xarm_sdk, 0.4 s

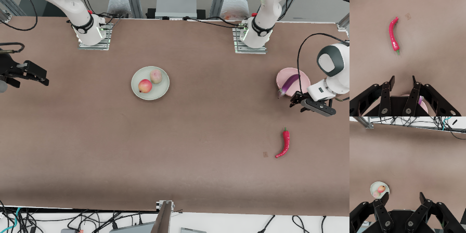R 571 -427 442, -5 2 -100, 7 -100 -2, 89. L 506 638 121, 5 -5 -100, -46 -89 2, 53. Camera 838 25 932, -32 0 -95, -2 100 0
right.set_servo_cartesian([571.1, -427.0, 442.4, -178.7, 2.7, 4.3])
right.set_gripper_position(850)
left.set_servo_cartesian([505.8, 638.1, 121.3, 178.7, -4.1, -27.3])
left.set_gripper_position(511)

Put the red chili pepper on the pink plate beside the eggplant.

right.set_servo_cartesian([571.1, -427.1, 442.5, -178.7, 2.7, 4.3])
left.set_servo_cartesian([583.4, 634.0, 119.2, 179.4, -0.6, -18.0])
left.set_gripper_position(513)
